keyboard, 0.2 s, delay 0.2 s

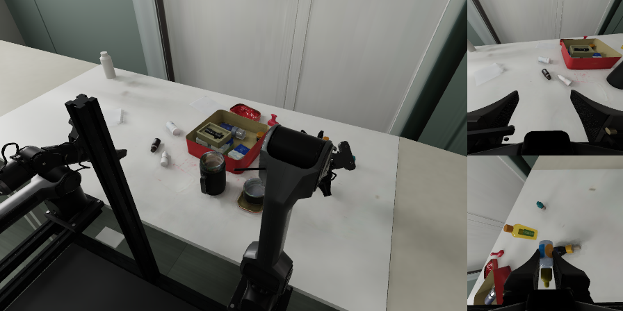R 272 621 629, 37 69 62, 23 58 -78, 20. L -381 577 683, 44 46 77, 85 5 -52, 100. Camera 703, 0 67 74, 100 0 0

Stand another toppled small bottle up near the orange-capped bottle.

R> d11 r1 w8 i3 e9 j9 x20
